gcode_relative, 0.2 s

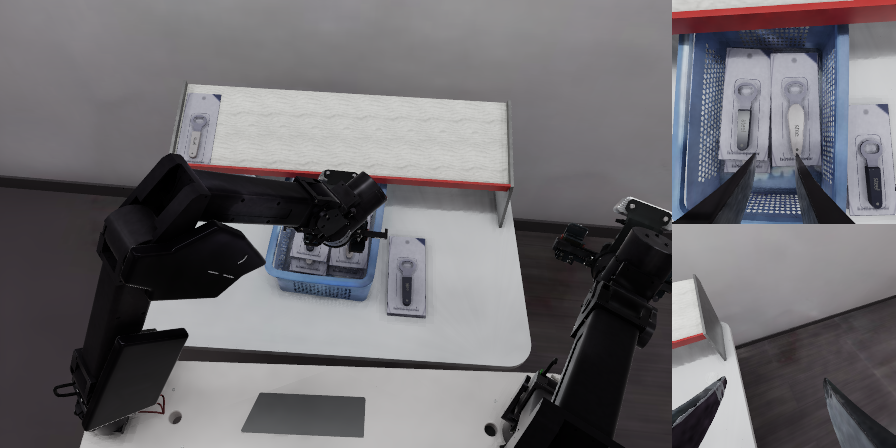R 258 -443 205, 78 -35 -52, -41 -91 -1, 88. L 328 -15 91, 46 -3 -89, -8 -100 -1, 35. Camera -215 -36 943, 55 2 -83, 5 -100 1

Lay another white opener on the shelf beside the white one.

T2 G91 G1 X7.9 Y14.8 Z-1.6 A-0.1 B0.0 C-0.1 S35.8
